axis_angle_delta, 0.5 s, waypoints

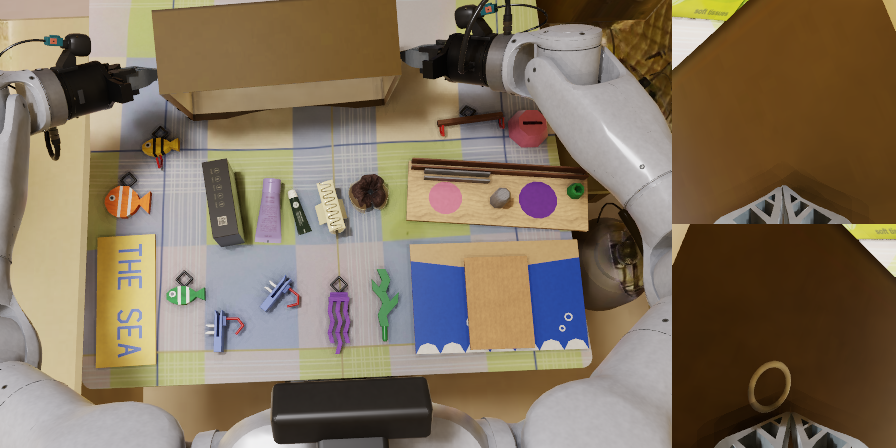R 547 -108 191, 36 77 -52, 51 -64 -58, 0. L 531 252 188, 42 -74 -52, -46 -67 58, 0. Camera 91 11 1116, 22 -1 -98, -5 -100 0

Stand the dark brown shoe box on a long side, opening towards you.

right position: 1.2 0.6 -0.1; rotation: 0.40 0.79 -0.45 5.7
left position: 1.2 -0.7 -0.2; rotation: -0.51 0.78 0.36 6.0
